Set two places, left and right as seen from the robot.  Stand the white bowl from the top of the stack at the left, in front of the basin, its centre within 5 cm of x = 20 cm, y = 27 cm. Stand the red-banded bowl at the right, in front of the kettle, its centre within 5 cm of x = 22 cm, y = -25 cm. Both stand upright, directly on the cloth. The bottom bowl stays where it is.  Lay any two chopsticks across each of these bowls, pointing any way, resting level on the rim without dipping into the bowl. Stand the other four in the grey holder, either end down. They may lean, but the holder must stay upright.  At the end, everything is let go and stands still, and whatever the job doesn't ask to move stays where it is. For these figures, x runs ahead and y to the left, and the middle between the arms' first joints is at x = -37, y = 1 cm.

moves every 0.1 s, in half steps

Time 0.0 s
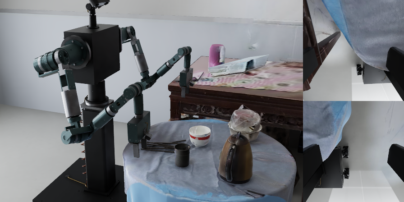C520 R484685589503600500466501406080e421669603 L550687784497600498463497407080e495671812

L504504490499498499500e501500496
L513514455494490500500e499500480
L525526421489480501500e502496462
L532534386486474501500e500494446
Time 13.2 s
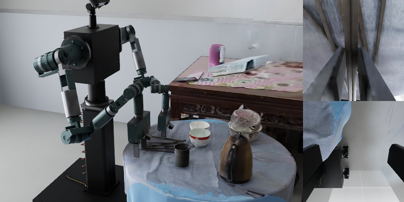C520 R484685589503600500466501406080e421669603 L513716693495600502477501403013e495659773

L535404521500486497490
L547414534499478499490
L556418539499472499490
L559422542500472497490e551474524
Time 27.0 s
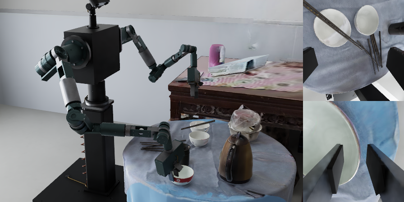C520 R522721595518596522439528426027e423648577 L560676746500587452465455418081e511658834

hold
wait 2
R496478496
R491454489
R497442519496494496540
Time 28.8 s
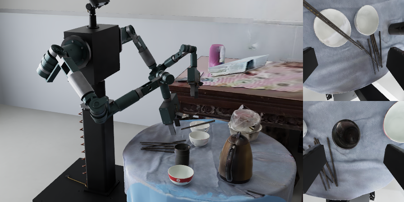C520 R526682641526596508468517407070e442640587 L560676746500587452465455418081e511658834

R502496507
hold
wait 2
R498524523499498501500e505508515
R493582585492494503500e517528556
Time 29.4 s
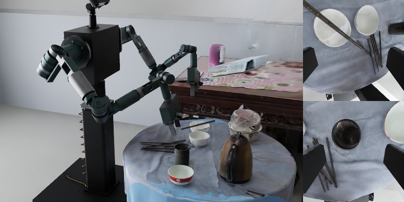C520 R526683641526596506468514406070e443640588 L560676746500587452465455418081e511658834

R477636660485484502500e525546603
R457654709481474497500e524554635
R447632721481470488500e516546644
R446592698486470485500e508532628
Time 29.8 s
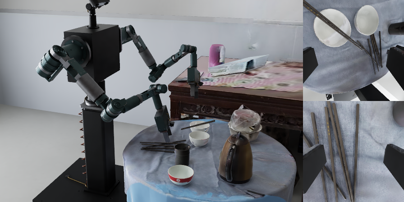C520 R518715686531595497487501401070e448650615 L560676746500587452465455418081e511658834

R461548627492478490500e502516582
R483514552497490497500e500506533
R496502510
hold
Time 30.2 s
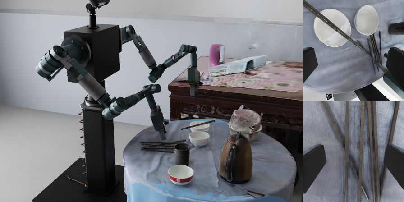C520 R514719698534594498494500400070e448652625 L560676746500587452465455418081e511658834

hold
hold
R489506503500500508480
R478512504501502517480
R476514503502502518500
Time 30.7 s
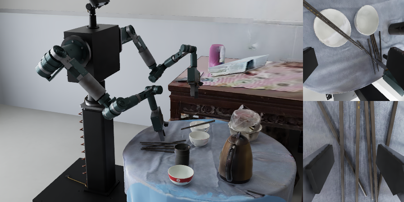C520 R512721697526596497492499400050e448652626 L560676746500587452465455418081e511658834

R476514503502502518500
R476514503501502520500
R489508503501500511500
R489508503502500510500
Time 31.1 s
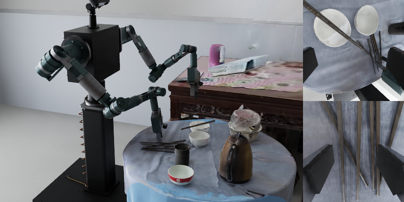C520 R508724697516599497492499400050e449652628 L560676746500587452465455418081e511658834

R479514503502502518500
R476514503501502520500
R480518504502500515500
R485522502502500513500
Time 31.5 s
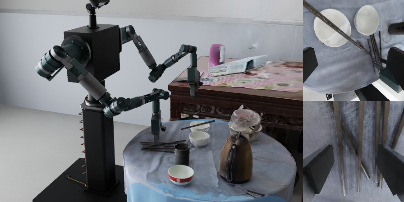C520 R503728698502600499491499400050e449652631 L560676746500587452465455418081e511658834

R489518501500502508500
R496520502
R499524501
R500516500
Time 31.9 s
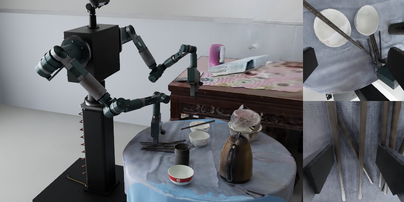C520 R502732698499600499490499401050e448653633 L560676746500587452465455418081e511658834

R500506500
R500502500500500500460
R500502500500500500460
R499500501500500500473
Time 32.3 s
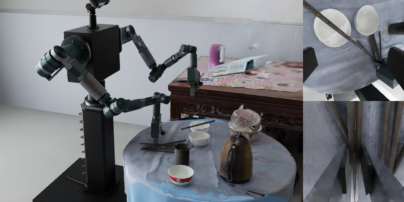C520 R502732698499600499490499401012e448653633 L560676746500587452465455418081e511658834

R500500500500500500488
R500500500500500500489
R500500500500500500489
hold
R500470497
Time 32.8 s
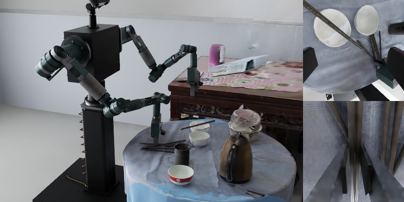C520 R502732698499600500490499401012e448653633 L560676746500587452465455418081e511658834

R501440496
R519428466499506499490
R531426439499512499490
R537428426501512499490
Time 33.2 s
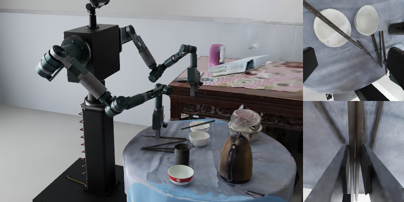C520 R505716691499600500486499401012e451649626 L560676746500587452465455418081e511658834

R538428421501512499490e518466438
R540428420499514499490e518462444
R540428420499514499490
R538430424500514497490
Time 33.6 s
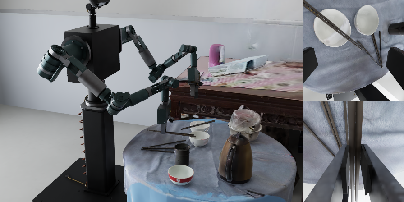C520 R513701674499600500476499403012e454642615 L560676746500587452465455418081e511658834

R538428424500514497490
R532440435500512500490
R527452446499510499490
R514474472
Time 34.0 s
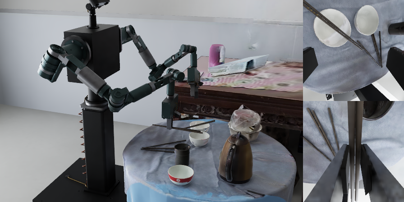C520 R519689662500600500468500405012e456636609 L560676746500587452465455418081e511658834

R504494496
hold
hold
hold
R517530442503506500490e486508471
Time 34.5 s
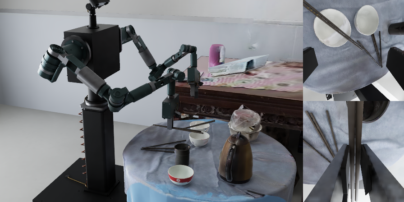C520 R521690659500600500467500406012e455636606 L560676746500587452465455418081e511658834

R542598309504522501490e451518413
R535642195499534501490e423520380
R506584304496522502490e449510428
R491546382497514500490e469504459
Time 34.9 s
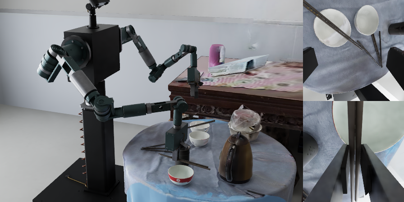C520 R526710615500600500452500412012e445639589 L560676746500587452465455418081e511658834

R499526435e482502478
R494508473
hold
hold
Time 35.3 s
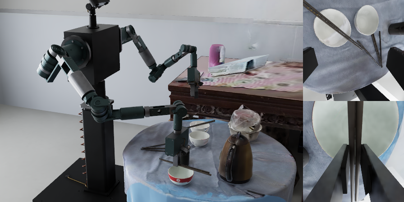C520 R525712608500600499449499414012e443639587 L560676746500587452465455418081e511658834

hold
R496512502
R493522502500500503490
R494524500
R497522500
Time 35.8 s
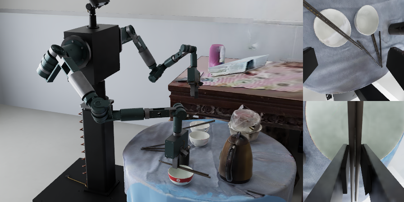C520 R524716609499600500449499414012e442640588 L560676746500587452465455418081e511658834

R499514501
R500506500
R500502500500498500514
R500502500500498500514
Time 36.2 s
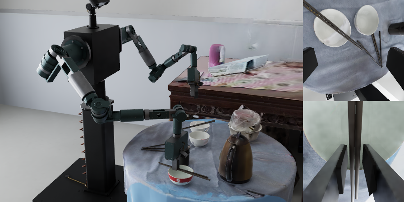C520 R524717609499600500450499413021e442641588 L560676746500587452465455418081e511658834

R500500500500500500508
hold
hold
hold
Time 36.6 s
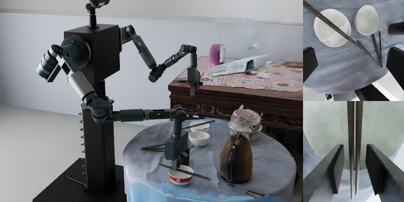C520 R524717609499600500450499413025e442641588 L560676746500587452465455418081e511658834

R500474503499500499540
R500446506499500499540
R505438537498494493522
R508438569497488489505
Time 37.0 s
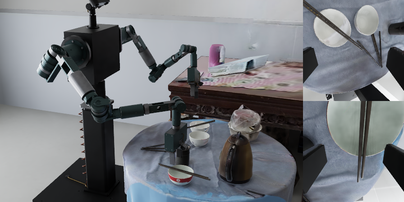C520 R525707615503600498453500412069e443639587 L560676746500587452465455418081e511658834

R506440583495484488500
R508444587496484486500
R508444587496484486500
R505444588495484488500
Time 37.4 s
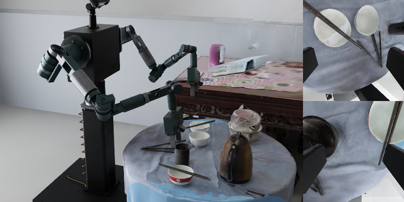C520 R526695634513599496464501407070e446638591 L560676746500587452465455418081e511658834

R506444589496484486500
R506444589496484486500
R505452572497488489500
R506460559497490492500
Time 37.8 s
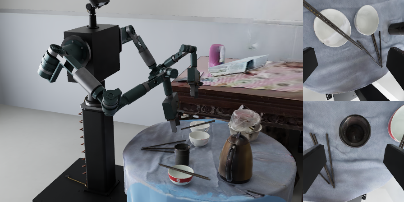C520 R527684651522597495474501403070e452636597 L560676746500587452465455418081e511658834

R503480532498494496500
R500496508
hold
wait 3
R507524517e499512513
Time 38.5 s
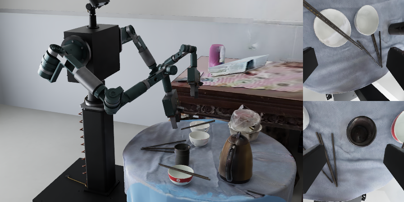C520 R528683654524597495476501403070e453636601 L560676746500587452465455418081e511658834

R514584556498496496500e497538545
R514642598497490492500e487566577
R501664627497486489500e480574597
R488644627497484489500e477564592
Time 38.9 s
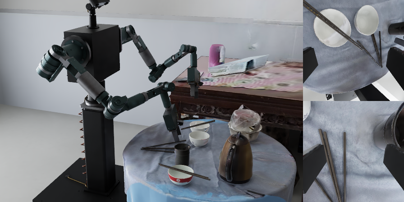C520 R531711674532594494483499401070e450647614 L560676746500587452465455418081e511658834

R482590592498486493500e482540565
R486534536e491516525
R497506506
hold
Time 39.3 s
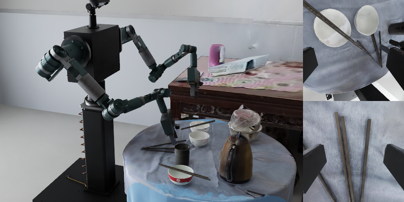C520 R529719684535594496488500401070e448652622 L560676746500587452465455418081e511658834

hold
hold
R497512500502502513500
R493522502503500524500
R495524503503500527500
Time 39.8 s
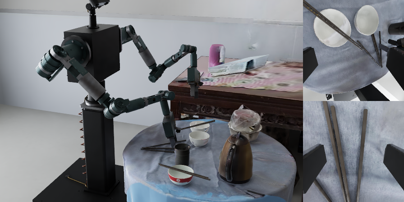C520 R528723681525597495487498401070e450651624 L560676746500587452465455418081e511658834

R495526503504500528500
R497520503504500522500
R497518503502502518500
R497524503502500518500
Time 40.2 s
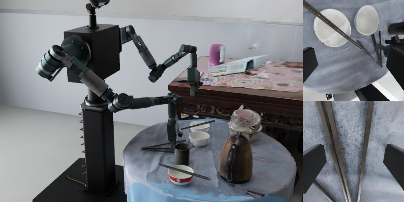C520 R527728682508600498487499401070e454646632 L560676746500587452465455418081e511658834

R497524503502500515500
R499524501500500508500
R500526503
R499518501
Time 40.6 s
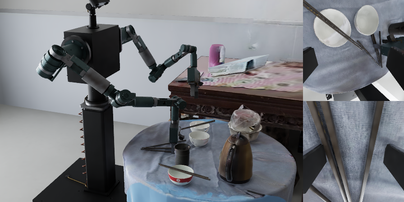C520 R527732683500600499487499401070e456643638 L560676746500587452465455418081e511658834

R499508501
R497508500
R497504500500500500460
R499502499500500500460
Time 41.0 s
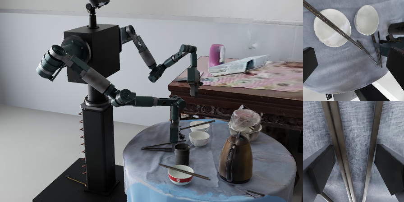C520 R528732685502600501487501401039e456642639 L560676746500587452465455418081e511658834

R493508499500500503460
R496502499499500501471
R497502497500502500488
R496504499
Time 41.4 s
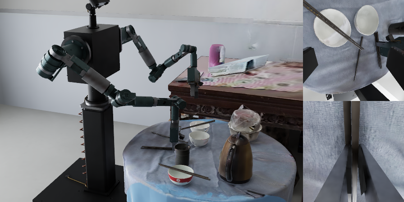C520 R528732685501600501488501401006e456643639 L560676746500587452465455418081e511658834

hold
hold
R499474499
R499446499
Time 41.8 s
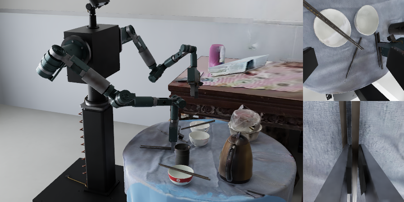C520 R526730683500600500487500401006e456643636 L560676746500587452465455418081e511658834

R510422480495502485496
R519406464493504472496
R520406456491502468496
R522406455493504466496e496488421
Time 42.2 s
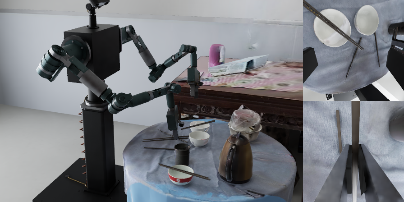C520 R530710677520598495484498401006e454644622 L560676746500587452465455418081e511658834

R520408454493506466496e499480426
R522406452490504467496
R520404456491504468496
R520404456491504468496
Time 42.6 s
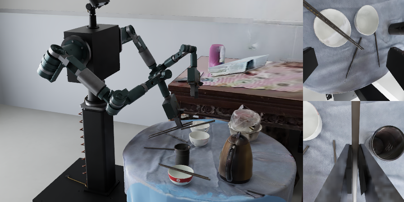C520 R535689668543589488480497402006e454640609 L560676746500587452465455418081e511658834

R520412456491504465496
R520416456491504465496
R517430457493504466496
R518442459493506466496
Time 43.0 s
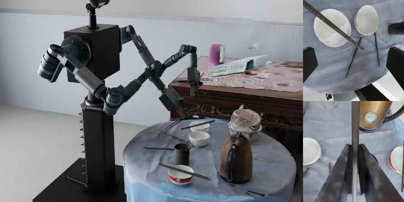C520 R539672658564574480475496403006e452636599 L560676746500587452465455418081e511658834

R515454460491506468496
R515460462490504467496
R515466462490504467496
R514470464493504466496
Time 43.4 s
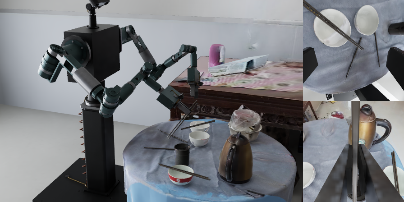C520 R543662649581552473470497405006e449636593 L560676746500587452465455418081e511658834

R514474464493506466496
R512476463491506468496
R510480468493504472496
R508484473494504476496
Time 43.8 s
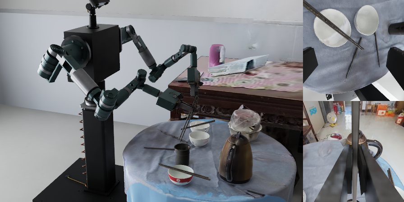C520 R546656643589532467466499406006e445637589 L560676746500587452465455418081e511658834

R505494486495502488496
hold
hold
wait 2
R499512499
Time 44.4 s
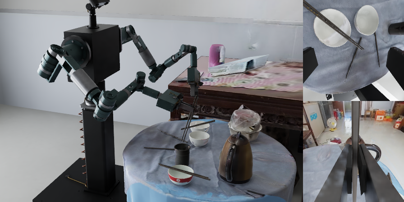C520 R547655641590526466465499406006e444638588 L560676746500587452465455418081e511658834

R499524499
R497528500501500501496
R497528500
R499516499
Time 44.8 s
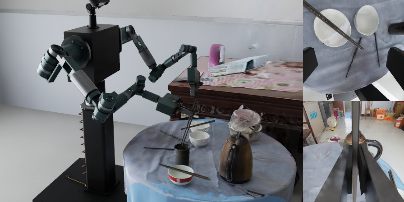C520 R546661641590527466465499406006e442640588 L560676746500587452465455418081e511658834

R499518499
R499526499500500503496
R497528500
R499526501
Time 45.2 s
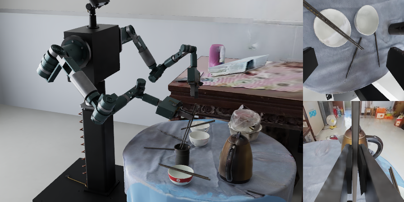C520 R546666640590528466465499406006e441642589 L560676746500587452465455418081e511658834

R497528500
R497528500
R497528500501500501496
R497528500
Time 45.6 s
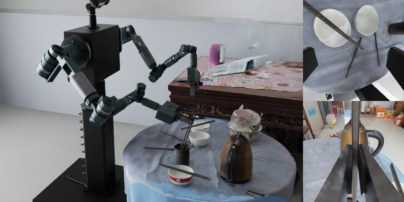C520 R546672640590528466465499406006e440644589 L560676746500587452465455418081e511658834

R499528499
R499528499e497502500
R497528500500500503496e499502499
R497528500
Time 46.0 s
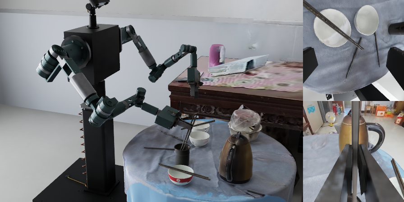C520 R545679639589529466465498406006e439645589 L560676746500587452465455418081e511658834

R499526499
R499526499
R497526500501500501496
R497528500
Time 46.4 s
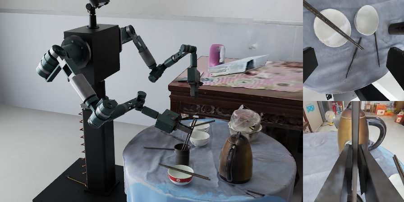C520 R545684639589530466465499406006e438647590 L560676746500587452465455418081e511658834

R497528500
R497530500
R499518501
R500506500
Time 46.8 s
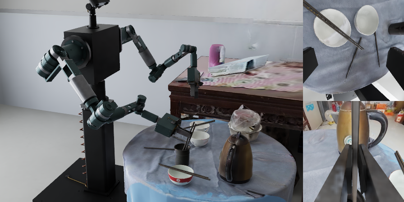C520 R545688639589530466465499406006e437649591 L560676746500587452465455418081e511658834

R500504500
R500502500501498501528
R500500500501498501528
R500500497500500500514
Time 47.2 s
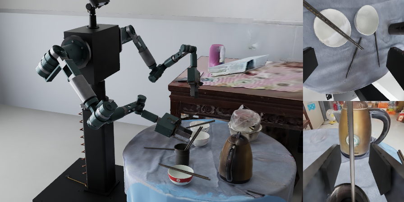C520 R545689640589531468466500406033e437649591 L560676746500587452465455418081e511658834

hold
hold
hold
R481486507503500511528
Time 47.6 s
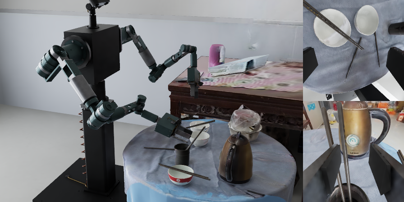C520 R543689641589533468466499406044e437648591 L560676746500587452465455418081e511658834

R463472515507500519528
R450458520510500525506
R440452522512500532500
R450454520510500528500
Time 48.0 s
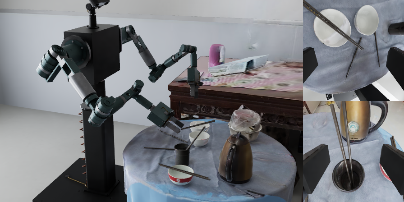C520 R531682645579554471466499406061e439644588 L560676746500587452465455418081e511658834

R460460518510500522500
R481478510505500510500
R499492501
hold
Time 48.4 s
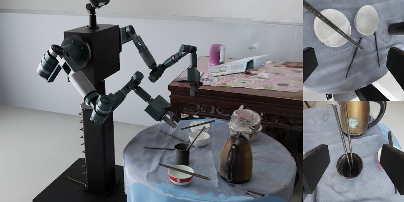C520 R528677647575560473466500406061e441642588 L560676746500587452465455418081e511658834

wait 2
R507508507500498503500e502506507
R522528523501496511500e507520534
R538552545501496523500e513540566
R543578566502494531500e516552595
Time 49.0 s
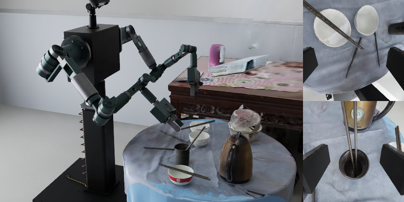C520 R534686652568568474469494405061e442647597 L560676746500587452465455418081e511658834

R534598585506490538500e510554614
R517614598512486543500e502552620
R496616606517484544500e497544621
R476606605516484542500e493532609
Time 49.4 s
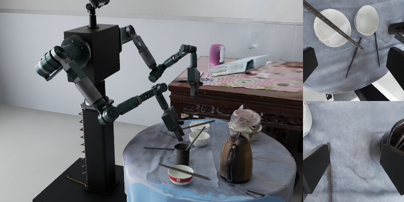C520 R537707669548586485480494402061e443656619 L560676746500587452465455418081e511658834

R471584589514486532500e492520587
R479550559510490519500e493510553
R490518523505496507500e497504519
R496504504
